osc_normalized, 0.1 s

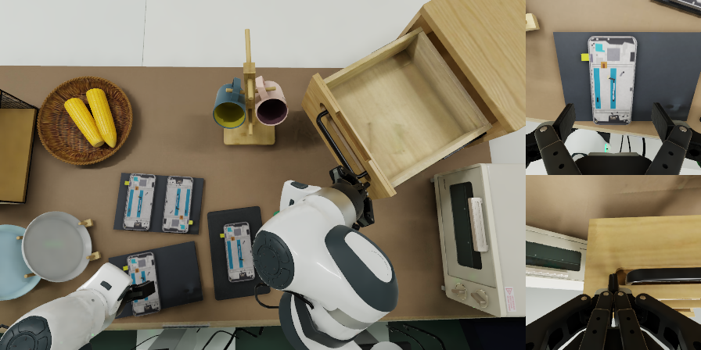R 535 -206 279, 33 -62 -71, 89 46 1, 0. L 305 339 99, 0 0 -100, 18 -98 0, 88. Camera 468 28 873, 16 -4 -99, -2 -100 3

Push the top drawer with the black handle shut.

[-0.001, 0.004, -0.001, 0.000, 0.000, 0.000, 1.00, 0.000, 0.000, 0.000, 0.000, 0.000, 0.000, -1.00]
